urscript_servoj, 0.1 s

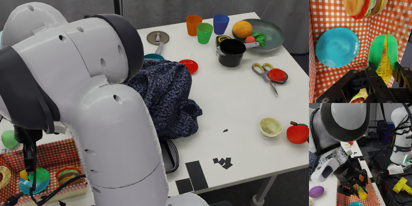R joints 14 20 12 -127 21 125 -83, 374 267 119, -45 18 -87, -89 -11 44, 31. Camera -175 33 965, 64 -17 -75, -25 -97 0
servoj([0.2491, 0.3436, 0.2077, -2.2169, 0.3651, 2.1788, -1.4543])
rq_move(165)

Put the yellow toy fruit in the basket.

servoj([0.2558, 0.4271, 0.2135, -2.2139, 0.3807, 2.2624, -1.4737])
rq_move(255)
